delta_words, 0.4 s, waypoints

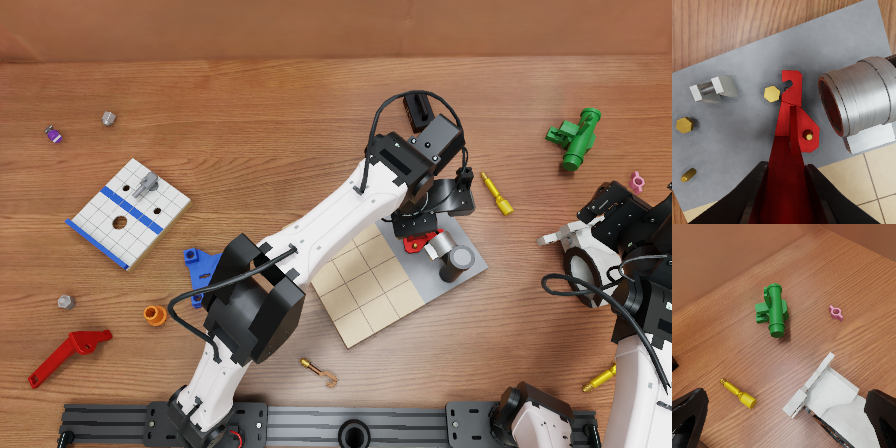R 417 627 263, 34 58 74, 83 19 -53, 94. L 136 763 298, 27 96 5, 14 1 -99, 22. Camera 888, 0 93 36, 100 0 0

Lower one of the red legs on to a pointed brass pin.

R left 1 tipaway 0 L left 6 near 2 ccw 14 close 22
